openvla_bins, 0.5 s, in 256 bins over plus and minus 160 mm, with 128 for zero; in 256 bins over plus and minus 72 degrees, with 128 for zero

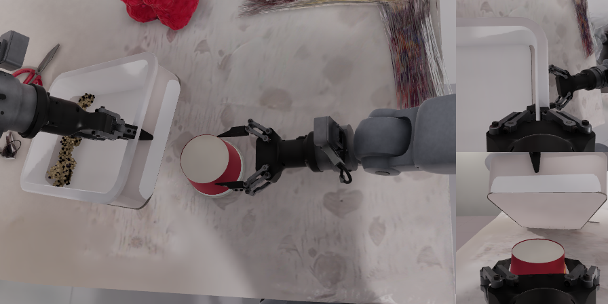R -17 14 844, -89 8 45, 5 -96 27, 89. L -127 -24 728, 71 17 69, 70 0 -72, 6. Camera 859, -23 -27 -94

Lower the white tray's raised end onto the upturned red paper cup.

175 125 111 128 128 128 255 128 128 128 128 128 128 0
